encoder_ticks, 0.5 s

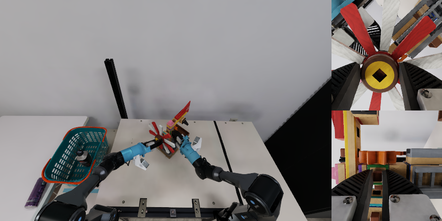R joints 37 87 -31 8 -52 83, 361 -28 214, 84 54 1, 2 -1 -100, 13. L joints -11 74 -32 72 -48 81, 306 61 216, 55 -81 -19, 47 50 -73, 51. Camera -87 36 853, 70 -2 -71, 1 -100 3
2474,3041,1690,2136,1454,2998,13,1927,2884,1678,2862,1504,2969,51

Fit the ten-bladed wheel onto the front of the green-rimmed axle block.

2468,3042,1689,2143,1453,3007,0,1912,2907,1659,2846,1515,2976,10
